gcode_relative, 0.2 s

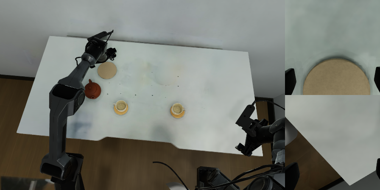R 180 -432 127, 2 -1 -100, 82 -58 2, 99. L 539 250 52, 25 17 -95, 58 -82 0, 93. Camera 54 -6 872, 35 2 -94, 9 -100 1

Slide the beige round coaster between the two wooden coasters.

T1 G91 G1 X0.0 Y0.0 Z0.0 A0.0 B0.0 C0.0 S99.8
T2 G91 G1 X1.1 Y1.9 Z-16.1 A0.0 B0.2 C0.0 S92.3
